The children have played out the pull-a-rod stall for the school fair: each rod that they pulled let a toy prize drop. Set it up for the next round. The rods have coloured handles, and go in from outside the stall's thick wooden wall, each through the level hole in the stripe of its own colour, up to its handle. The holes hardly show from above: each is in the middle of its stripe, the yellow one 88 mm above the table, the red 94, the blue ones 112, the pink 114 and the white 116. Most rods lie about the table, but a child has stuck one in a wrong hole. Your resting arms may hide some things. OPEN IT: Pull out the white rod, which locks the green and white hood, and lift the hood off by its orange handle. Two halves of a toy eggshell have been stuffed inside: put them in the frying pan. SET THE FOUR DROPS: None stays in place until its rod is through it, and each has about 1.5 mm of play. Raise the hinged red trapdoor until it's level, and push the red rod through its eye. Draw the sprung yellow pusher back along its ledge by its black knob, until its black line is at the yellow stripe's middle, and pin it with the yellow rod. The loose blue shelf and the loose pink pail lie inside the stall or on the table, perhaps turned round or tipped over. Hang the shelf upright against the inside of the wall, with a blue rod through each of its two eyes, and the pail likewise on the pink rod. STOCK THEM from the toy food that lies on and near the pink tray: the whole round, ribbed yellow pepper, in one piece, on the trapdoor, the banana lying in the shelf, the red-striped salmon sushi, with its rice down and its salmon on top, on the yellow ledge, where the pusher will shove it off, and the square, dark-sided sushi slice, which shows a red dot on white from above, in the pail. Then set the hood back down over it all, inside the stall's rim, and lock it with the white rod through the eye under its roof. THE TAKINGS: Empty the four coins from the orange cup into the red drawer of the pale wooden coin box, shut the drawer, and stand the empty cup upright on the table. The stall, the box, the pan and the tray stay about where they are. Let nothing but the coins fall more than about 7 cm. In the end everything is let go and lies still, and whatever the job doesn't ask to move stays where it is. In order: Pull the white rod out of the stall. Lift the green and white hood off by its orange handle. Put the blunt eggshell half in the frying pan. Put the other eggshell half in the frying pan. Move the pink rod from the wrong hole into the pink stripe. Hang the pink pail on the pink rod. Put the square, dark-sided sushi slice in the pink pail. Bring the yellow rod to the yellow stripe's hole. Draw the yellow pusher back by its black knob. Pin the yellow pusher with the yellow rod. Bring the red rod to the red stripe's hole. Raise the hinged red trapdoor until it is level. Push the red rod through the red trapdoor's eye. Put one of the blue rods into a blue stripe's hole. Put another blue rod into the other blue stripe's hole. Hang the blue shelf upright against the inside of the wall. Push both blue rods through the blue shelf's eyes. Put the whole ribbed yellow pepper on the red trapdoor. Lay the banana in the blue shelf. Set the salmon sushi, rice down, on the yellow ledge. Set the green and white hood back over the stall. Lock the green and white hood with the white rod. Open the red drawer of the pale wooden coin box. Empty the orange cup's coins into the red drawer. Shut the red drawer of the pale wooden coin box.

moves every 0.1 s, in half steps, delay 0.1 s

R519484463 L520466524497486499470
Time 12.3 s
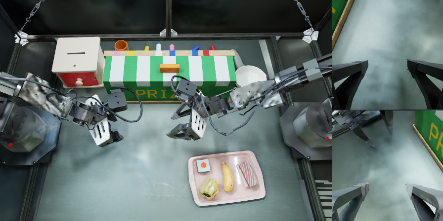C564 R506668318425566495480470407063 L467677320544589512463505593063

R534466425501498497500 L540432546495472498470
R544452403499496498500 L554394566488460499482
R537450417505496506500 L539416544490472498500
R546440418507496510500 L538406545488470497500
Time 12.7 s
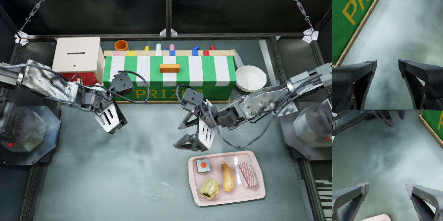C564 R512665307428569494477468408063 L472668328539591516448508585034

R544438432509496509500 L545398556475462498500
R542442433503496507500 L556384580462452499500
R526464464 L561402606453448493500
R509478487 L566416613450448485500
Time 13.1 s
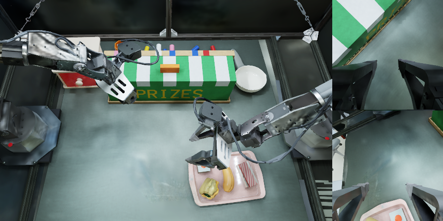C564 R519657296426567495481471406063 L479653339535593509428520567034

R502488499 L564442627453450477500
R500488500 L561460637457452473500
R500488500 L551476644465456470500
R500488500 L540482649468458468500
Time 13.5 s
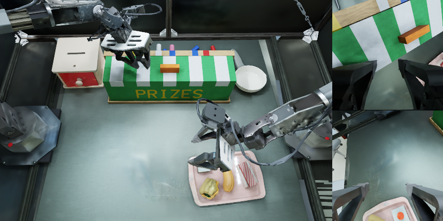C564 R520656295425566495480471406063 L488647362543590495415543531034

R499490498 L529504643475462468500
R499492498 L519522640481464467500
L513532597489476474500
R498498496 L508536558496486482500
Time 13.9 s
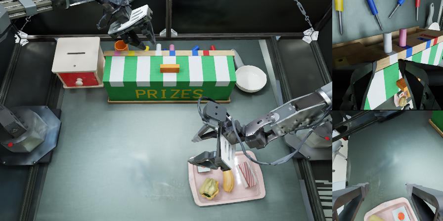C564 R520655295425566495480470407063 L491653386558581493419558502034

L510516522500496489500
L511500504501500493500
L506490499
L504484500
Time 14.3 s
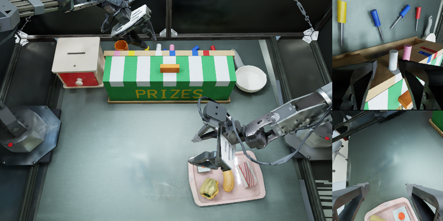C564 R520655295425566495480470407063 L492657391562578494422562497034

L503486501
L504484500
L503484501
L502488499
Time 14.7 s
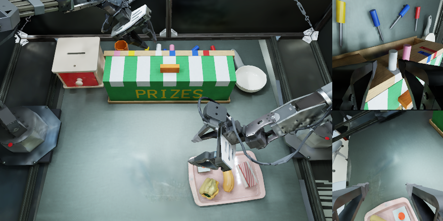C564 R520655295425566495480470407063 L492657391563578494422563498034

L502488499
L502488499
L501492502
L503494501
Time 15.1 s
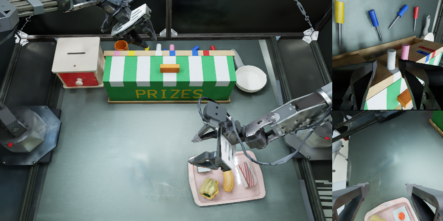C564 R520655295425566495480470407063 L492656391563577494423563498034

hold
hold
L529508496503502497500
L555518491505504496500
L552536494501502497500
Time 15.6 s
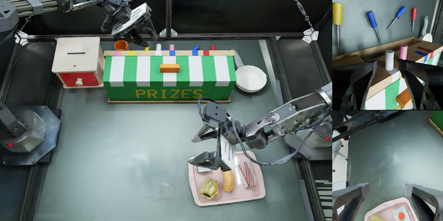C564 R520655295425566495480470407063 L493656391564577495423564499034

L535552495498500501500
L515540504
L504526505
L503516501
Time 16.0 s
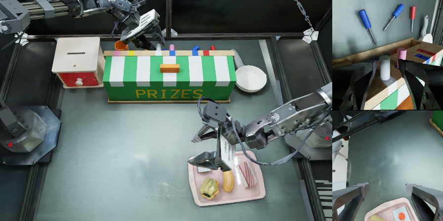C564 R520655295425566495480470407063 L499661391565576496424565500034

L502514499
L502516499
L502514499
L502512499
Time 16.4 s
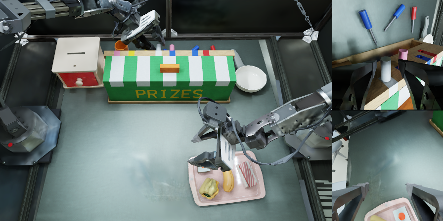C564 R520655295425566495480470407063 L499662391565576496424565500034

L501506502
hold
hold
hold
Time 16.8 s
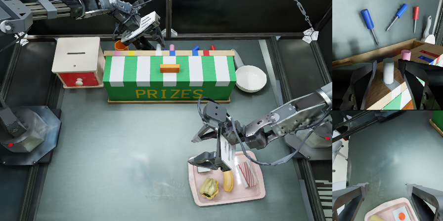C564 R520655295425566495480470407063 L499663391564576495424564499034

L501498502500500500467
L502498499500500500467
L500498500500500500482
L499498498500500500487
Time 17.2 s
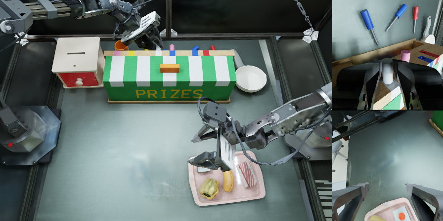C564 R520655295425566495480470407063 L500663391565576495424565499015

L500500500500500500487
L500500500500500500487
L495500509498498501490
L490500517
L491500524
L489502529500496500490
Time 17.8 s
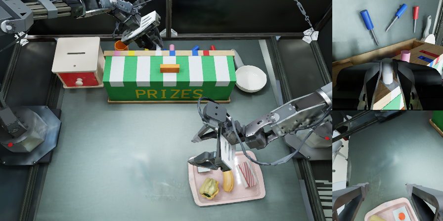C564 R520655295425566495480470407063 L500663391564576495423564500015

L495500524
L501500517500498500490
L503500512
L501498508
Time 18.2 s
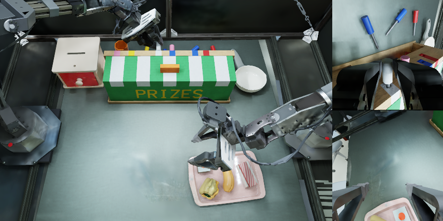C564 R520655295425566495480470407063 L499663394564576495423564499015

L501500506
L500500504
L498498505
L500498504
L498498505
L498498505
L500500504
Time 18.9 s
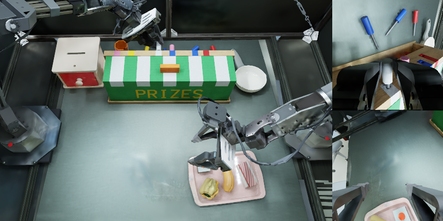C564 R520655295425566495480470407063 L500663394564576495423564499015

hold
hold
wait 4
L499498507
L500498515
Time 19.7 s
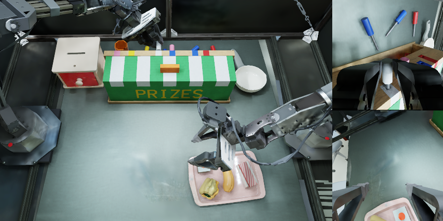C564 R520655295425566495480470407063 L500663395564576495424564499014

L498498521
L498498521
L500498520
L498498521
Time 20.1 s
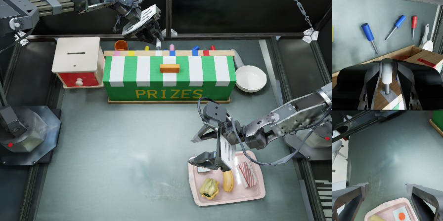C564 R520655295425566495480470407063 L500663398565576496424565499014

L499498513
L499496507
hold
hold
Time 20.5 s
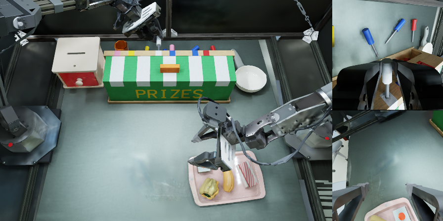C564 R520655295425566495480470407063 L500663401564576495424564499014

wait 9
L501498506
L498498516
L500500524
L499500531
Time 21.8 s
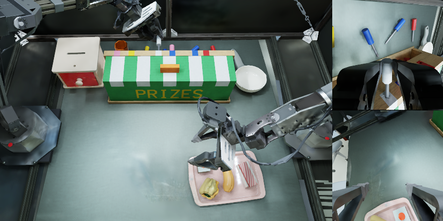C564 R520655295425566495480470407063 L500662401564577495423564499014

L499502538
L500502539
L500508524
L499512507
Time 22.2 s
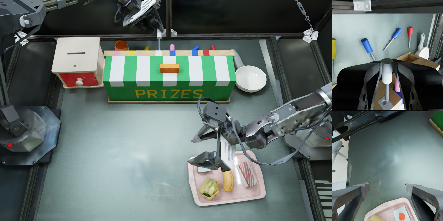C564 R520655295425566495480470407063 L500661408565576496424565498014

L499512498
L500512496
L498514496
L500514496
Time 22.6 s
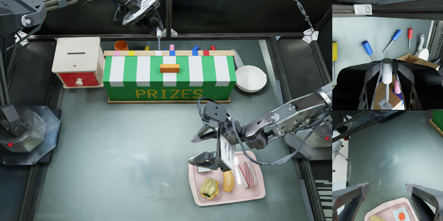C564 R520655295425566495480470407063 L500661409565576496424565498014

L499510498
L501508497
L501506497
hold
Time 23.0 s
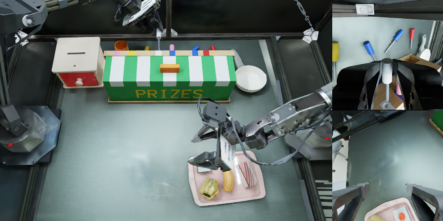C564 R520655295425566495480470407063 L499662409565576496424565498014

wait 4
L492464488486482508490
L486428478471462518490
L482414445474468525490
L479416415484482529490
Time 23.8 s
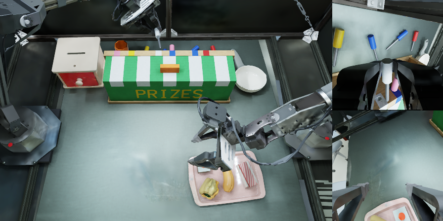C564 R520655295425566495480470407063 L497658406559581494420556479014

L483440394499506527490
L485458384507526525490
L482476381512538521490
L479484380513544520490
